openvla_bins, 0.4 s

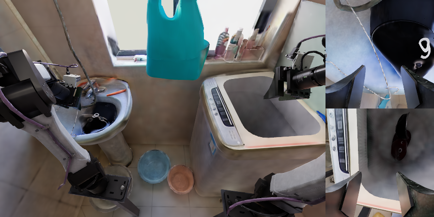R 429 -47 524, -12 8 99, 99 9 11, 59. L -455 -10 694, -2 26 97, 99 15 -2, 60. Camera 1034, -3 -69 -73

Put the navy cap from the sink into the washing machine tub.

128 128 128 128 128 128 176 144 133 122 127 132 122 177
